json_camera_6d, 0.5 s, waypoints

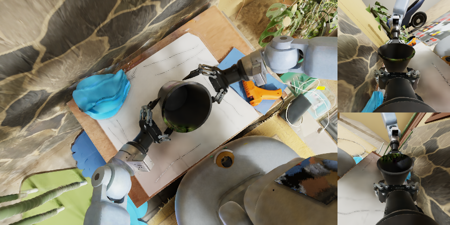R 69 -65 932, -85 34 40, -50 -74 -45, 99. L -3 -11 922, 50 -66 56, 49 75 45, 98. Camera 1008, 0 -16 -99
{"right": {"position": [0.069, -0.065, 0.932], "rotation": [-0.143, 0.585, -0.798, -0.502, -0.738, -0.451], "gripper": 0.099}, "left": {"position": [-0.003, -0.011, 0.922], "rotation": [0.716, -0.045, -0.697, 0.486, 0.749, 0.450], "gripper": 0.098}}

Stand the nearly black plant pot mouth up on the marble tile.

{"right": {"position": [0.056, -0.054, 0.927], "rotation": [-0.205, 0.354, -0.913, -0.566, -0.803, -0.184], "gripper": 0.093}, "left": {"position": [0.012, -0.026, 0.922], "rotation": [0.536, -0.186, -0.824, 0.570, 0.800, 0.189], "gripper": 0.093}}
